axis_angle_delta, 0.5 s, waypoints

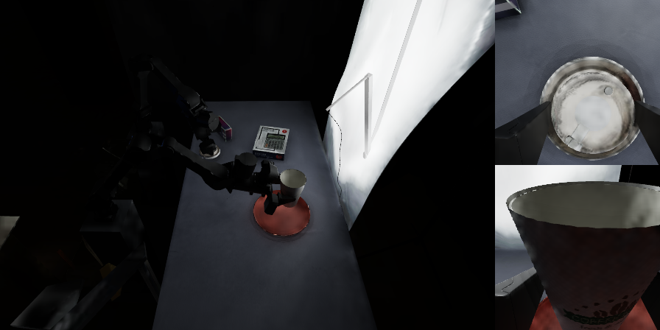R 647 -233 119, 96 3 -27, 3 -100 -1, 69. L 337 65 46, 24 9 -97, 36 -93 0, 66. Camera 520 -871 849, -2 72 -69, 100 2 -1

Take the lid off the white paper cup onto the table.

right position: 0.0 -0.1 -3.1; rotation: -0.08 -0.89 -0.45 0.1; gripper: 6.7
left position: 0.0 0.0 -1.3; rotation: -0.15 0.55 -0.82 0.3; gripper: 6.4
